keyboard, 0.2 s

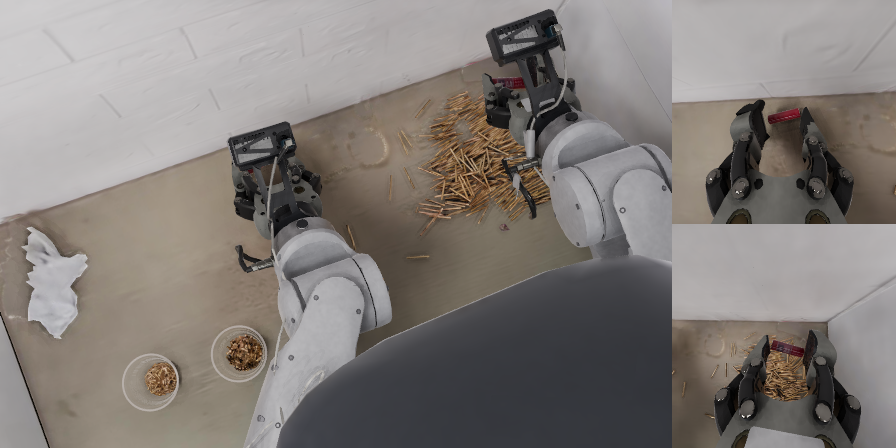R 199 934 327, -27 65 71, 94 1 34, 48. L -88 990 238, -36 57 74, 93 14 34, 43. Camera 1024, 0 99 16, 100 0 0

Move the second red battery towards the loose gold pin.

R> x7 L> d2 r4 s4 k1 e1 x6
